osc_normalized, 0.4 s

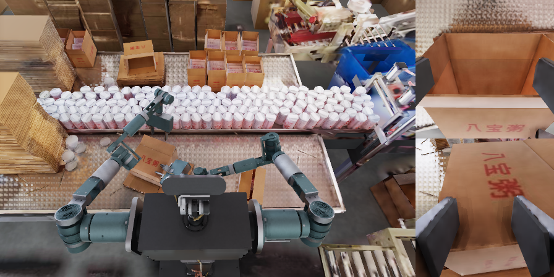R 364 198 166, 46 78 -42, 86 -50 0, 40. L 575 220 177, -23 11 -97, -41 -91 0, 80. Camera -179 -14 1314, 54 -3 -84, -2 -100 2

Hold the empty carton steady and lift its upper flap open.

[0.002, 0.013, 0.002, 0.000, 0.000, 0.000, 0.00, 0.008, 0.009, -0.037, 0.000, 0.000, 0.000, -1.00]
